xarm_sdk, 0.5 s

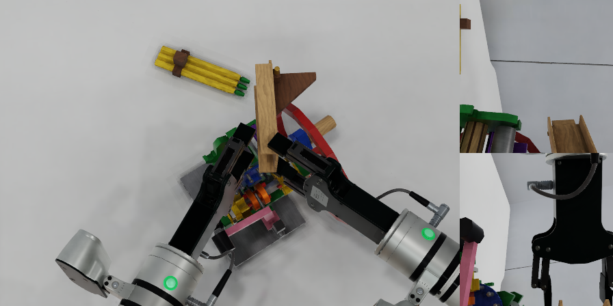R 352 -13 217, 68 72 -12, 17 0 99, 47. L 366 30 214, 82 -56 -15, 17 0 99, 55. Camera 165 64 935, 27 -3 -96, -11 -99 0
right.set_servo_cartesian([352.4, -12.8, 216.7, 96.7, -7.1, 136.0])
right.set_gripper_position(674)
left.set_servo_cartesian([365.6, 29.9, 213.6, 98.4, 5.3, 56.4])
left.set_gripper_position(791)

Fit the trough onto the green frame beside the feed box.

right.set_servo_cartesian([352.6, -13.1, 216.4, 96.7, -7.1, 136.0])
right.set_gripper_position(48)
left.set_servo_cartesian([384.6, 17.2, 209.8, 99.7, 5.2, 56.6])
left.set_gripper_position(792)
